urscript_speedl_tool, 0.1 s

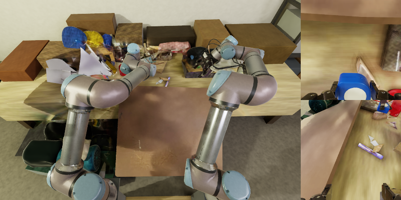R 334 761 875, -54 84 0, -22 -14 96, 88. L -120 822 943, 0 95 31, -100 0 -1, 58. Camera 922, -2 78 63, 100 2 0

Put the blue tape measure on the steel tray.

speedl(in_tool([0.000, 0.000, 0.000, 0.00, 0.00, 0.00]), a=5) # right
rq_move(0) # right
speedl(in_tool([0.073, 0.152, -0.021, 0.00, 0.00, 0.00]), a=5) # left
rq_move(204) # left
